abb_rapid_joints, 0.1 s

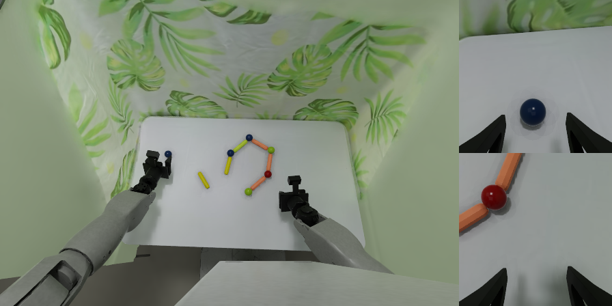R joints 16 -28 34 91 -39 -20 -27, 370 -164 65, 60 6 -79, 10 -100 0, 54. L joints 2 39 -41 -61 46 -18 -2, 528 361 63, 88 -16 -45, -18 -98 0, 55. Torso joints -50. Base. Head 0 66. Camera 159 63 984, 39 1 -92, 0 -100 -1
T_ROB_R: MoveAbsJ [15.8,-28.4,34.1,91.5,-39.0,-19.6,-27.1], vmax, fine, tool0;
T_ROB_R: g_MoveTo 54.3;
T_ROB_L: MoveAbsJ [2.4,38.8,-40.9,-61.5,45.7,-17.9,-1.5], vmax, fine, tool0;
T_ROB_L: g_MoveTo 55.2;
Set_torso [-49.7];
Set_base [0.0,0.0,0.0];
Set_head [0.1,66.1];

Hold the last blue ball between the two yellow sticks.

T_ROB_R: g_MoveTo 55.3;
T_ROB_L: MoveAbsJ [2.9,38.5,-40.9,-60.2,45.7,-18.2,-1.3], vmax, fine, tool0;
T_ROB_L: g_MoveTo 56.0;
Set_head [0.0,66.2];
